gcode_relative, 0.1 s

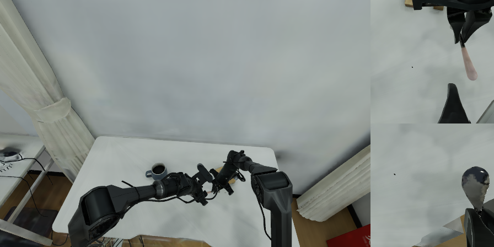R 331 -138 134, -29 33 -90, -78 -62 2, 8. L 283 -63 239, 28 -37 -88, -80 -61 0, 45. Camera -54 -18 1036, 67 4 -74, 6 -100 0

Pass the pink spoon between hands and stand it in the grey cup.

T1 G91 G1 X-1.3 Y0.6 Z-0.3 A0.0 B0.0 C0.0 S0.0
T2 G91 G1 X0.0 Y0.0 Z0.0 A0.0 B0.0 C0.0 S43.8
